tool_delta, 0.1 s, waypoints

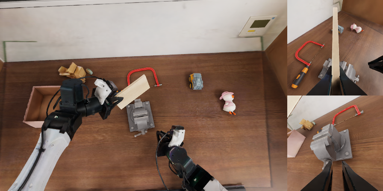R 63 746 183, -41 42 81, 85 49 18, 17. L -97 605 284, 75 46 48, 58 -10 -81, 9. Camera 868, -1 90 44, 100 1 0

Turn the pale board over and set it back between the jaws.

R529501484515498516508 L481522520496502465491
